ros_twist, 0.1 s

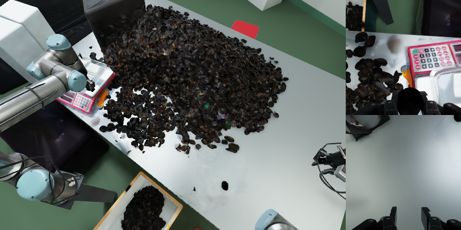R 342 -586 239, 0 0 -100, 55 84 0, 42. L 512 563 202, 0 0 -100, 34 94 0, 37. Camera 58 -15 1018, 44 10 -89, 23 -97 0

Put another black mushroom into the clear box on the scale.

right_twist: {linear: {x: 0.000, y: 0.000, z: 0.000}, angular: {x: 0.00, y: 0.00, z: 0.00}}
right_gripper: {position: 0.042}
left_twist: {linear: {x: 0.057, y: 0.230, z: -0.021}, angular: {x: 0.01, y: -0.01, z: 0.39}}
left_gripper: {position: 0.036}
